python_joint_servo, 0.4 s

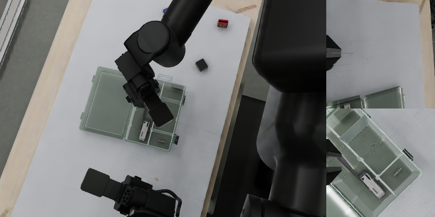R joints -42 -25 86 -93 37 22 72, 299 -26 61, -8 3 -100, 66 75 -3, 15. L joints -3 69 -44 -130 96 28 58, 276 229 150, 37 -3 -93, -9 -100 0, 1. Camera 176 216 1103, 7 -22 -97, -96 -29 0
right.servo_j([-0.731, -0.445, 1.508, -1.623, 0.639, 0.389, 1.257])
right.gripper.move(0.015)
left.servo_j([-0.052, 1.199, -0.771, -2.272, 1.678, 0.485, 1.005])
left.gripper.move(0.001)

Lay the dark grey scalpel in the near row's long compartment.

right.servo_j([-0.634, -0.407, 1.452, -1.679, 0.694, 0.738, 1.271])
right.gripper.move(0.016)
left.gripper.move(0.000)
